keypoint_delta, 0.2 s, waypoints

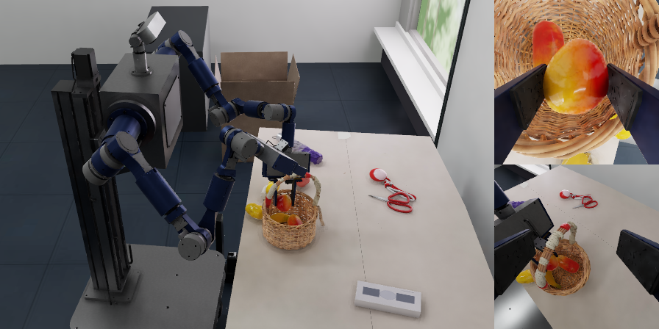R 136 953 1389, 60 64 48, 62 0 -78, 83. L 124 1180 1500, -5 91 -42, -98 -13 -17, 53. Camera 1290, 0 56 83, 100 0 0

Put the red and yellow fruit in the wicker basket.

R500500500497500504503500497 L492526481540504505460493491
